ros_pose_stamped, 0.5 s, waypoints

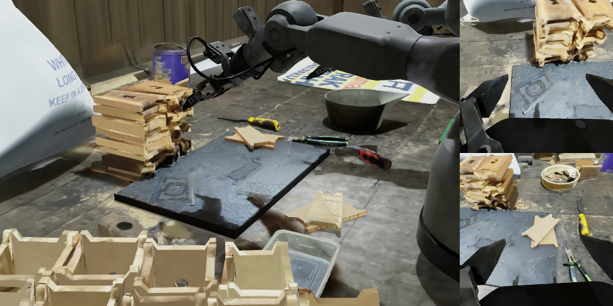R 425 -212 248, 82 11 -56, 14 -99 1, 101. L 540 174 247, 78 -6 -62, -7 -100 2, 101. Camera -52 1023 551, 47 -79 -38, -86 -51 0
right_pose: {position: {x: 0.4247, y: -0.2119, z: 0.2481}, orientation: {x: -0.882, y: -0.066, z: -0.466, w: 0.029}}
right_gripper: {position: 0.1014}
left_pose: {position: {x: 0.5402, y: 0.1742, z: 0.2468}, orientation: {x: 0.901, y: -0.027, z: 0.433, w: 0.022}}
left_gripper: {position: 0.1014}

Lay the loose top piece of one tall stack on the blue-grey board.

left_pose: {position: {x: 0.7312, y: 0.1356, z: 0.2610}, orientation: {x: 0.917, y: 0.032, z: 0.398, w: -0.014}}
